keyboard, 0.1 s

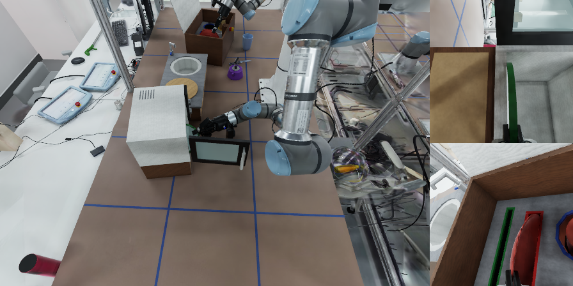R -10 829 1556, -49 73 -47, -1 54 84, 4. L -100 860 664, -90 0 -45, 0 -100 0, 10. Camera 1014, 0 82 58, 100 0 0

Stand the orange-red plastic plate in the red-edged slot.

R> x2 L> x10
